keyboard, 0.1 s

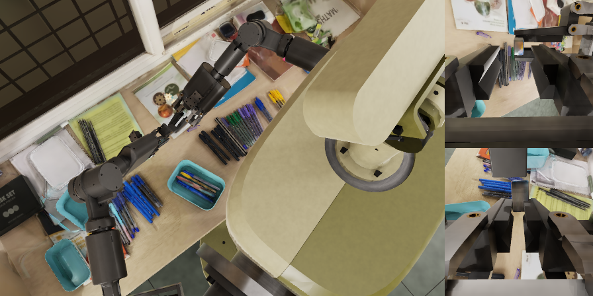R -132 1034 399, -59 69 -42, -70 -18 69, 10. L -153 1014 363, 40 69 60, 57 -70 43, 30. Base. Camera 1287, 0 95 30, 100 0 0

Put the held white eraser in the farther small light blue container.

R> x6 L> d3 w4
